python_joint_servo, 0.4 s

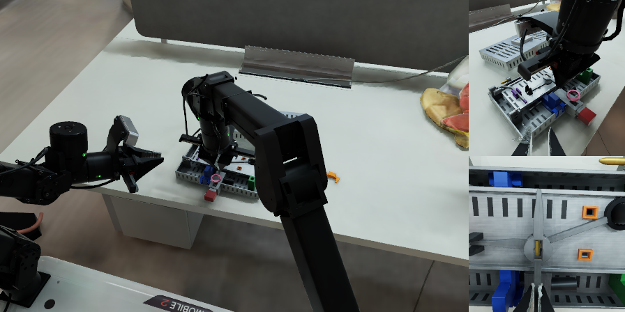R joints 44 135 124 -70 8 47, 367 33 52, 18 0 -98, -4 -100 -1, 5. L joints -14 66 15 33 30 11, 294 151 111, 69 -68 -26, -70 -71 0, 13. Camera -213 -181 690, 68 21 -70, 30 -95 0
right.servo_j([0.765, 2.363, 2.165, -1.216, 0.148, 0.813])
right.gripper.move(0.005)
left.servo_j([-0.243, 1.146, 0.263, 0.572, 0.532, 0.191])
left.gripper.move(0.013)

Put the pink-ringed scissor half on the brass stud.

right.servo_j([0.766, 2.362, 2.130, -1.178, 0.147, 0.812])
right.gripper.move(0.000)
